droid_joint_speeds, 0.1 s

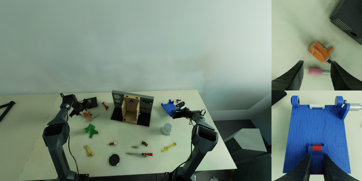R joints -26 119 -71 59 38 -99, 456 -400 65, 58 29 -76, 46 -89 0, 18. L joints 10 127 -102 -5 63 -37, 468 363 85, 15 -4 -99, 73 -67 13, 43. Camera -54 -41 936, 66 -3 -75, -3 -100 1

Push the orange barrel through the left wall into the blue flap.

[0.00, 0.00, 0.00, 0.00, 0.00, 0.00, 1.00, 0.07, 0.02, 0.04, -0.15, -0.05, -0.57, 0.58]
